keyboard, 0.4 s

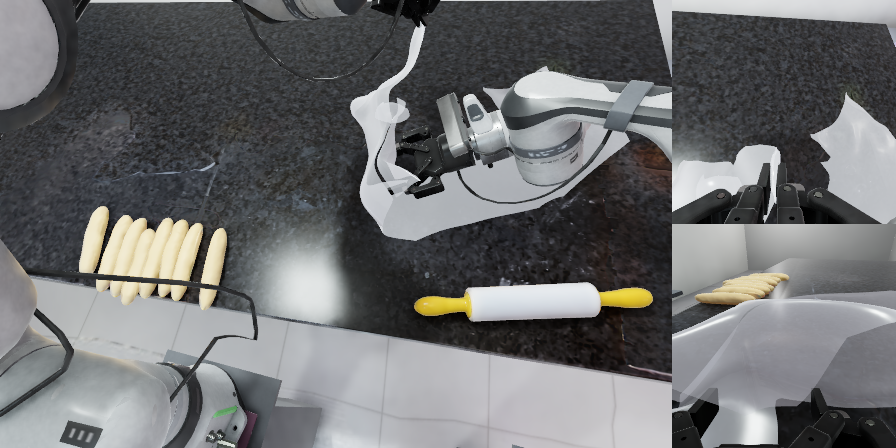R 21 668 435, -94 35 -7, -7 0 100, 81. L 95 480 641, 43 85 31, 88 -30 -37, 9. Camera 717, -11 89 44, 99 13 0

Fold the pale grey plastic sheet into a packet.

R> d2 f1 s10 x1 L> x8
